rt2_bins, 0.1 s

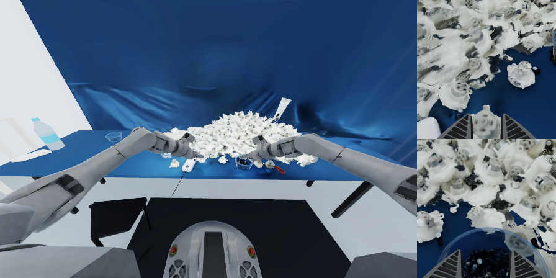R 517 -219 79, 66 29 -69, 41 -91 1, 49. L 491 84 102, 57 -48 -67, -64 -77 0, 30. Base. Camera -120 23 589, 86 1 -51, 2 -100 0

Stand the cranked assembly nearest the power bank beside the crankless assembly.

0 128 128 128 128 128 128 149 131 138 131 126 127 133 255 128 128 128
